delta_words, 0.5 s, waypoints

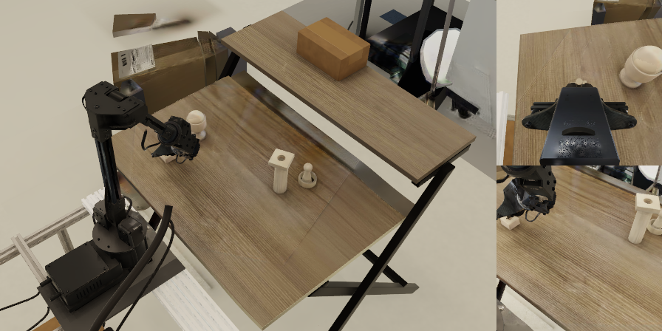R -185 947 920, -37 69 61, 85 0 52, 8. Camera 993, 0 74 67, 100 0 0

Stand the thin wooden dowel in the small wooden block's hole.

R right 3 up 8 away 3 tipaway 1 open 14
